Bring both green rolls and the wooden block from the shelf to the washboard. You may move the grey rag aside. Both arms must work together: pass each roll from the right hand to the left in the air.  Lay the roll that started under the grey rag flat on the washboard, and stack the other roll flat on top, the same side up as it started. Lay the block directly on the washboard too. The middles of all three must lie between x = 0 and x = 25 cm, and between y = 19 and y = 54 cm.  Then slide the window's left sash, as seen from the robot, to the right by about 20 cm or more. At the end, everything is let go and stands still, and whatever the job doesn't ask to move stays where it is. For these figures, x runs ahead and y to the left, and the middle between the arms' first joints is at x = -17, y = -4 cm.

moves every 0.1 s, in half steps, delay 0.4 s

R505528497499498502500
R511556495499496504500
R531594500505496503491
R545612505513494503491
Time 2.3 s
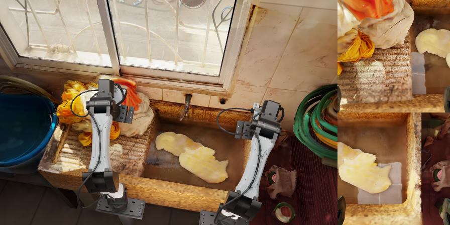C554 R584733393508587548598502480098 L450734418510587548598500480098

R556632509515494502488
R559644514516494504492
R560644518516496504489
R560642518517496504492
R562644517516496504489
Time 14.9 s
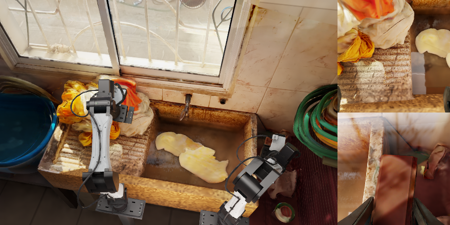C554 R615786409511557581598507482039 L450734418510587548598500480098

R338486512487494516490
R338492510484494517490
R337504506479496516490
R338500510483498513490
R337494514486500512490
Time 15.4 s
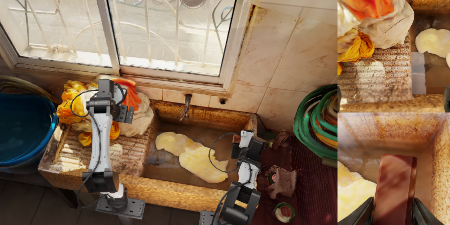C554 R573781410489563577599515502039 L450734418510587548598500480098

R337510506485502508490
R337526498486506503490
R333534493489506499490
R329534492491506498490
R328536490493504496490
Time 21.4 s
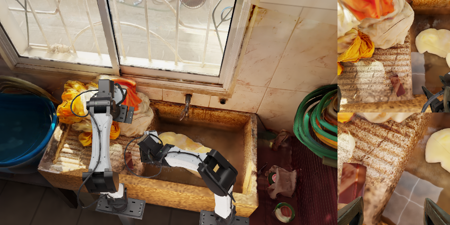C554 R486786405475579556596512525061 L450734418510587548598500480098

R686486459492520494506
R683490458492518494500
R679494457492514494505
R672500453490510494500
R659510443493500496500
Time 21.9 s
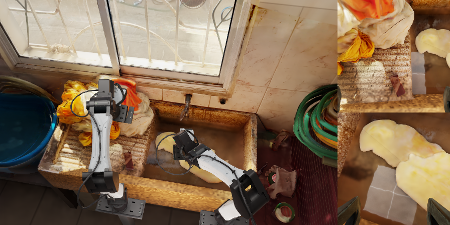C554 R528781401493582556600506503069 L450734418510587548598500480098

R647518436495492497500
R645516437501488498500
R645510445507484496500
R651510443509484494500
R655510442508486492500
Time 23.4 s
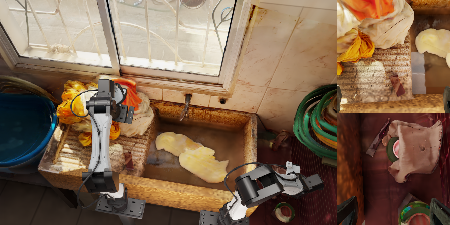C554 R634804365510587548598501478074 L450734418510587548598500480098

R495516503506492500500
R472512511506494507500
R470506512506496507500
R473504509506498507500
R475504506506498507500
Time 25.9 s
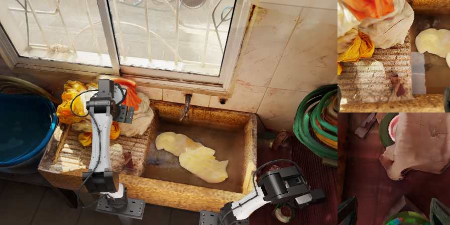C554 R636820363503587549599503489074 L450734418510587548598500480098

hold
R512514499492502500500
R522528498483500498500
R522554507469498500500
R517578512459496502500
R508594516458496504500
R508596516460496504500
R510590516468500504500
R508586516476502502500
R507580513484504502500
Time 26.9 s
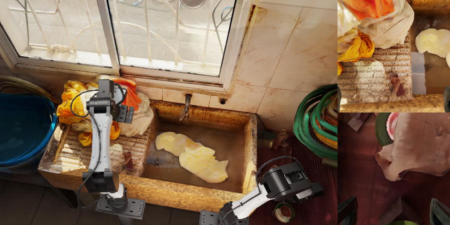C554 R636828367500593536600501496074 L450734418510587548598500480098

R504576509490504501500
R510556508493504498481
R515538511495504497481
R513526509497504497460
R510522508498504499460
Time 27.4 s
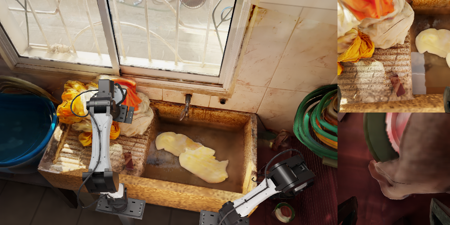C554 R636843372498597524600502500074 L450734418510587548598500480098

R494526500497502503464
R482532492495502505465
R482532492493502506466
R482532492493502506470
R476536487492502508495
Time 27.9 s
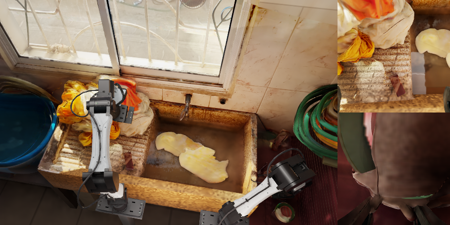C554 R638845373501597524600500498042 L450734418510587548598500480098

R476534487492502508500
R483526488493502506500
R483526488493502506500
R483526488493502506500
R483526488493502506500
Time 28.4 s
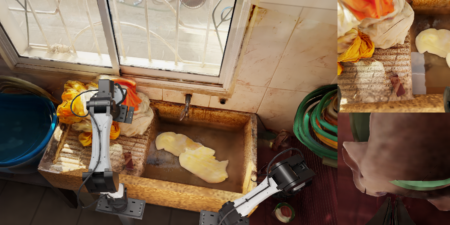C554 R638844373501597524600500499006 L450734418510587548598500480098

R483526488493502506500
R485524489493502506500
R485522489493502506500
R487518489495502505500
R489514490495502505500
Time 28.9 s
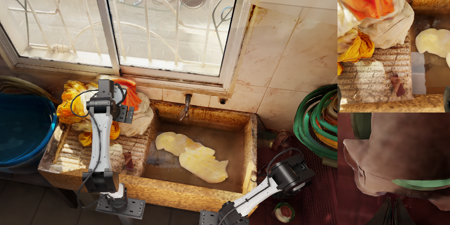C554 R638845373500597524600500499006 L450734418510587548598500480098

R493508496
hold
hold
hold
hold
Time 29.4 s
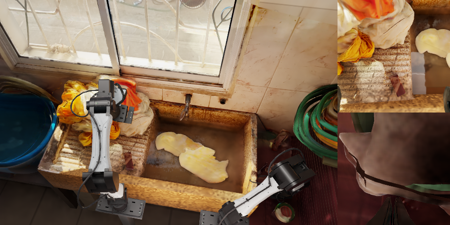C554 R636847372499598522600502498006 L450734418510587548598500480098

hold
hold
hold
hold
hold
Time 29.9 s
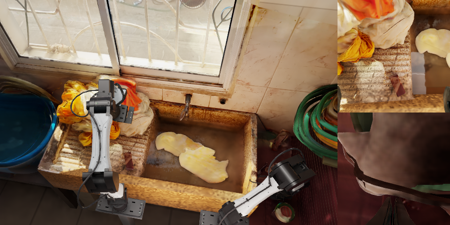C554 R636848372499598522600502498006 L450734418510587548598500480098

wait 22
R512474499505500495506
R524450498508502492506
R520432499511500493523
R516416504515498492520
R516400504527500491534
R512388505537502491533
R511386501547504490540
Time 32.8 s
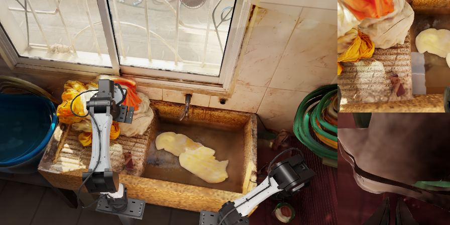C554 R636846371497598520600503498016 L450734418510587548598500480098

R500390502552502493531
R504406499546502493520
R512418497537502491512
R501462506519500495500
R490500509506498500500
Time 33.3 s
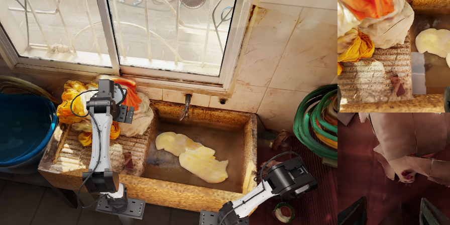C554 R637830369501594535600502494063 L450734418510587548598500480098

R487506507
R490504502
R495498503
R499496502
R499496502
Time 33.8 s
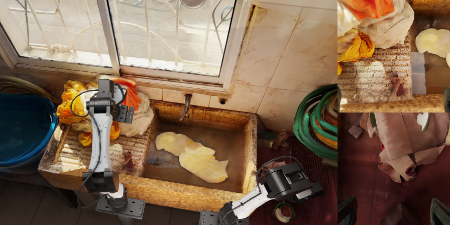C554 R637825368501590544600503493075 L450734418510587548598500480098

R499496502
R499494502
R500492502
R503492503
R505492503
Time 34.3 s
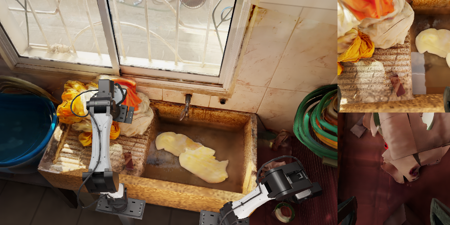C554 R636826368500590544600503493075 L450734418510587548598500480098

R505492503
R504492501
R504492501
R504492501
R504494499
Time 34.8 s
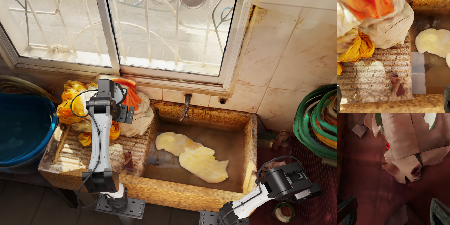C554 R635826368500590544600503493075 L450734418510587548598500480098

R504496499
hold
hold
hold
R516508500491494496500
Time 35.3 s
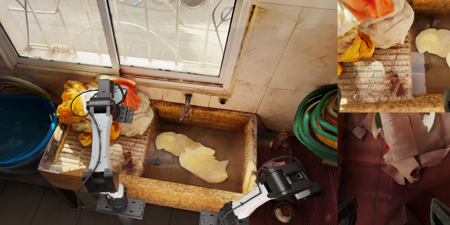C554 R636825368501589545600503493075 L450734418510587548598500480098

R533516502483486492500
R544542503471478493500
R543574506462468495500
R524598506461470500495
R531600507466474496495
R500500500500500500500
R500500500500500500500
R512460491507508496500
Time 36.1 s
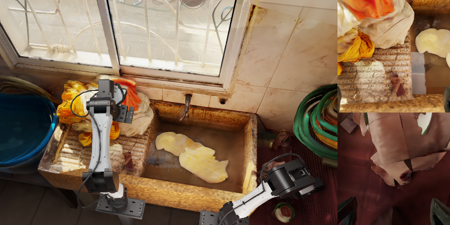C554 R637830370497593537600503502073 L450734418510587548598500480098

R516478500
R511490501
R513492501
R513492501
R502506500496510501504
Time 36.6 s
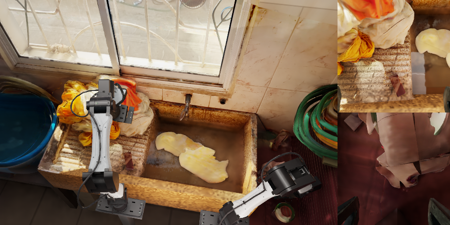C554 R638830371497593535600502504070 L450734418510587548598500480098

R493518496491520506500
R490526494489532507512
R490532492485542506510
R491532498487544505513
R497528503488544503509
R500520500490532502508
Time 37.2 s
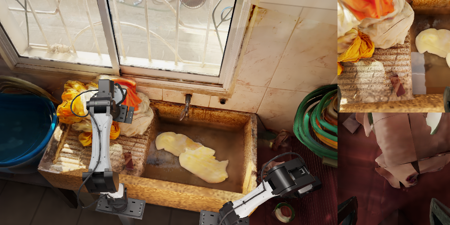C554 R639831371499594535600503496079 L450734418510587548598500480098

R499518496492522502500
R498516492494512501500
R494516491492506502500
R489516490492502502500
R489516490492502502500
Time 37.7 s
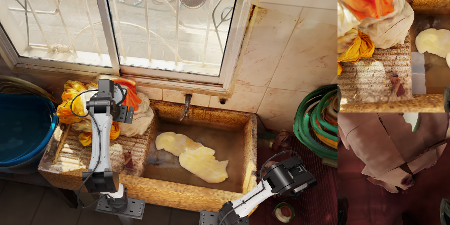C554 R640833373507594532597502474095 L450734418510587548598500480098

R490516492492500502500
R490516492492500502500
R490514494
R493514496
R493512498
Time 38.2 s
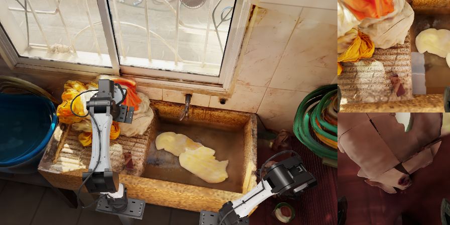C554 R641833372508594532596502471095 L450734418510587548598500480098

R495510497
R493508498
R496506499
R498504499
hold
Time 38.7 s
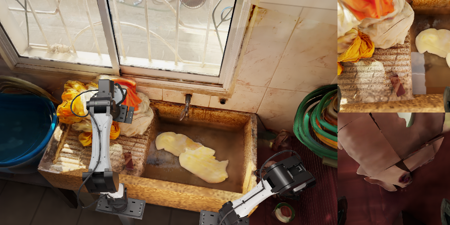C554 R640834372508595529596501472095 L450734418510587548598500480098

hold
hold
hold
R508502506501500498500
R517504510
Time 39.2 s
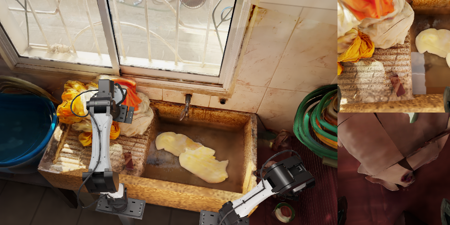C554 R639835371507595529596501472095 L450734418510587548598500480098

R514522515
R515532519
R516536521
R516536521
R516532521
R515528519
R512524515501500498500
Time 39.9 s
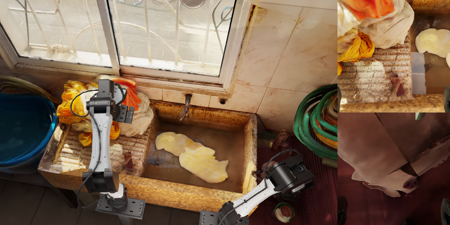C554 R639841373506596529596502472095 L450734418510587548598500480098

R511522512
R514512513
R516504513
R516498513
R517496512
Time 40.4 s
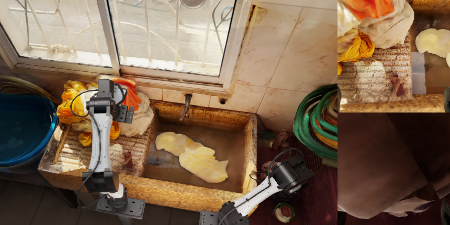C554 R638849374505596529596503472095 L450734418510587548598500480098

R517494510
R517494510
R517494510
R515494509
R510496506
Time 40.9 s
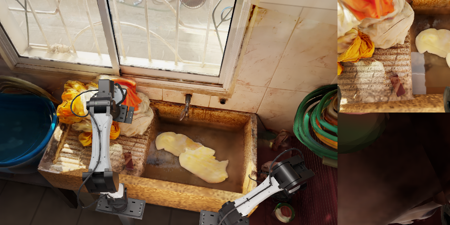C554 R637851374505596529596503472095 L450734418510587548598500480098

R505498503
hold
hold
hold
hold
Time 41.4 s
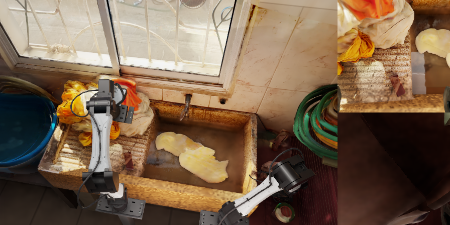C554 R639850376507595529596502472095 L450734418510587548598500480098

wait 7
R500500500500500502460
R500500500500500502460
R496502501500500502460
R491502498501498504460
R492502500501498504460
R492502500501498504460
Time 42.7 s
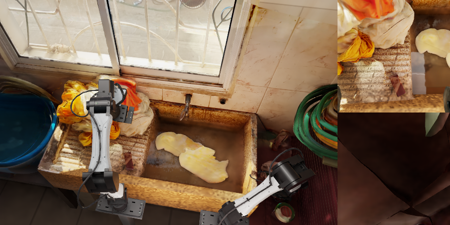C554 R641850376508595529596500472057 L450734418510587548598500480098

R494500501502498501460
R494500501
R494500501
R494500500
R496500501
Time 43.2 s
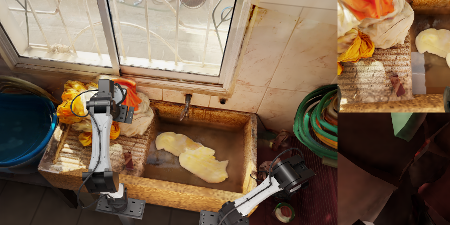C554 R640850376508595529596500471048 L450734418510587548598500480098

R496500499
hold
R496502499
R497502497
R497502497
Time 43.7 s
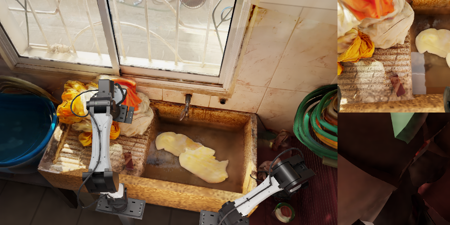C554 R640850376508595530596501472048 L450734418510587548598500480098

R497502497
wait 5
R501476498504502499490
R502454493510504499490
R509428502519504493490
R524406513526504487490
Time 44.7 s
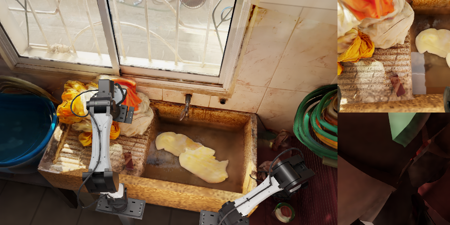C554 R640850376507595530596502473048 L450734418510587548598500480098

R526394520531506484490
R522392523533506485490
R519390528542508485490
R521386534550512485490
R518386545556512484490
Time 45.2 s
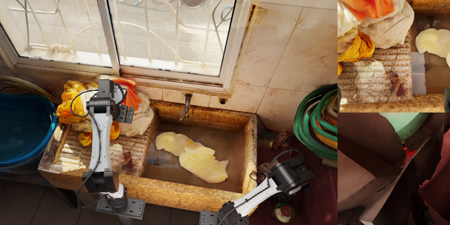C554 R636842375506592538596506471048 L450734418510587548598500480098

R514384554558512485490
R521386561556514486490
R527388559553518489490
R534394560547518488490
R534398562542516487490
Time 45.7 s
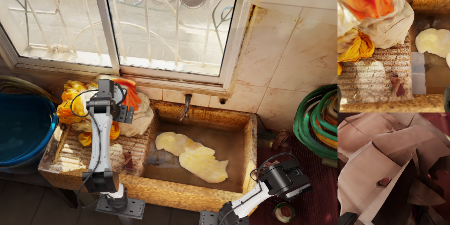C554 R637825380516577562595505469048 L450734418510587548598500480098

R523418552532510488490
R516436537524508490490
R520458522513508495490
R531472515507508496490
R530476513505508495490
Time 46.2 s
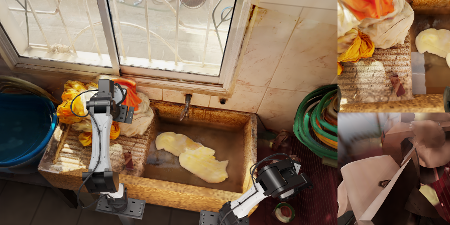C554 R643810390529555578593503463047 L450734418510587548598500480098

R530476513504508493490
R530474511504506493490
R530474511504506493490
R530476511504506493490
R530474511504506493490
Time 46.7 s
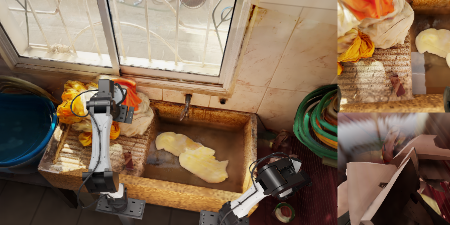C554 R643808393531550581592505462047 L450734418510587548598500480098

R523480509502506493490
R516488504501506496490
R509492502
R506494500
R504494499
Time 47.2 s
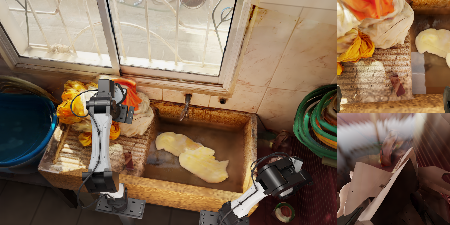C554 R645806394533549581592503461047 L450734418510587548598500480098

R502494500
R500494500
R500494502
R500496500
R500496502
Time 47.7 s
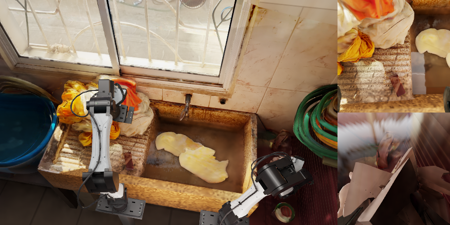C554 R647805394535548580591502459046 L450734418510587548598500480098

R500496500
hold
hold
hold
hold
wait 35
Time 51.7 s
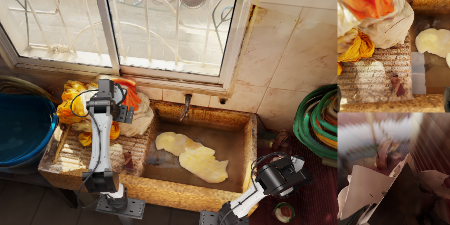C554 R647805394535548580591502459045 L450734418510587548598500480098

hold
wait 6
R500500500500500500464
R500502500500500500464
R500500500500500500464
hold
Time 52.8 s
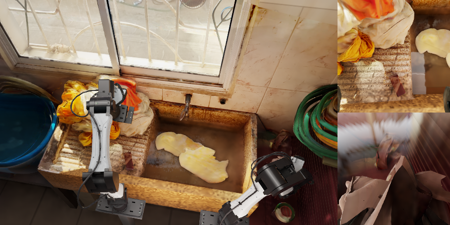C554 R647805394535548580591502459044 L450734418510587548598500480098

R509504512500502502490
R518508524500504502490
R533512558
R548518585502506500490
R552538600499508502490
R550552601495510505490
R547570595489508505490
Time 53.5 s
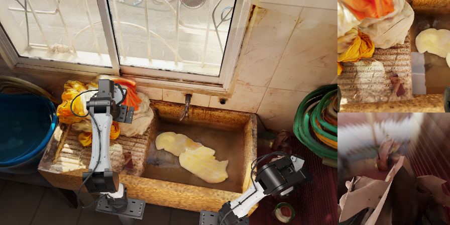C554 R648804397535547581592502460044 L450734418510587548598500480098

R541584591484508504490
R532600570479506505490
R523612550475504508490
R515618527473504509490
R512618514473502507490
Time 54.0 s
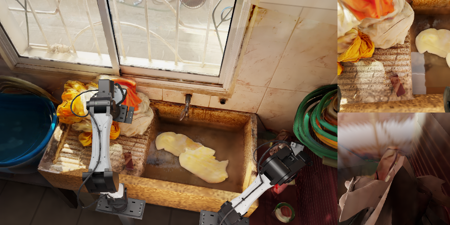C554 R655812419533549581592501462044 L450734418510587548598500480098

R506598507479502505490
R505578505482502502490
R501548498488502501533
R498530492492502500533
R505508488496502499527
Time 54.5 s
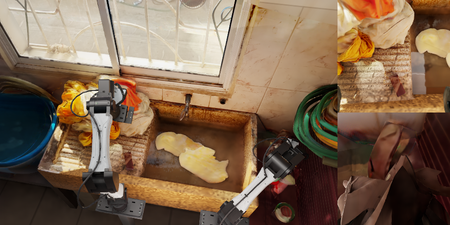C554 R657831425528563573592503462044 L450734418510587548598500480098

R513488486499504496500
R504474474501502496500
R491460465503500495500
R485442450507498494500
R479432441509496494500
